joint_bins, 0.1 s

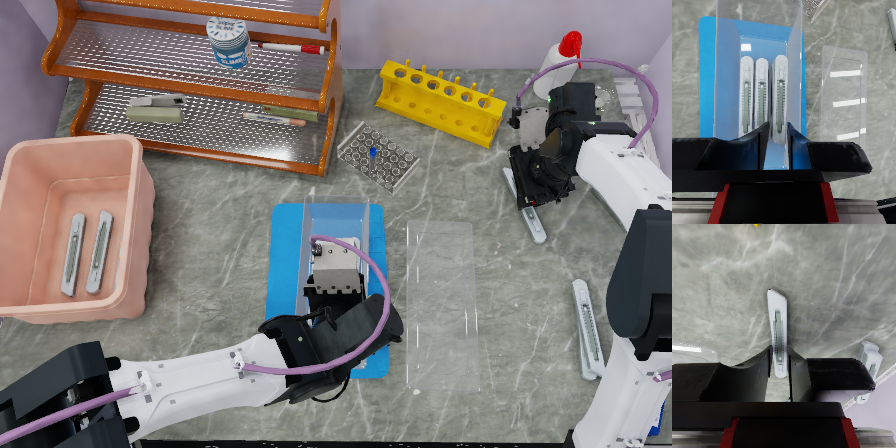R joints -1 124 91 -40 -5 -17, 449 -307 20, 32 9 -94, 27 -96 0, 22. L joints -63 98 53 -9 -40 -52, 249 4 53, 77 -11 -63, -2 -99 15, 28. Camera 14 -5 845, 42 3 -91, 2 -100 -3

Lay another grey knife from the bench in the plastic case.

128 128 128 128 128 128 0 135 115 130 114 134 134 134
